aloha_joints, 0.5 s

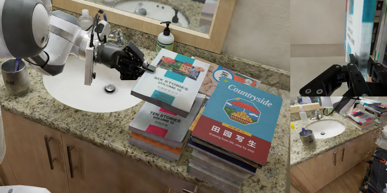R joints 1 24 -12 -111 -70 86 44, 345 459 223, 88 -47 -11, -10 4 -99, 22. Camera 210 -266 813, 13 72 -68, 99 -10 8
[0.013, 0.426, -0.201, -1.939, -1.214, 1.495, 0.774, 0.25]

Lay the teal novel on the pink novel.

[0.014, 0.595, -0.180, -1.850, -1.151, 1.489, 0.862, 0.00]
